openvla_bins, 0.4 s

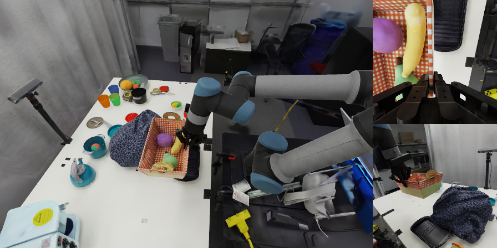R 6 92 745, -22 73 65, 98 19 11, 6. Camera 910, 0 -69 -73

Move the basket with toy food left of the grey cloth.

150 207 113 129 129 130 0
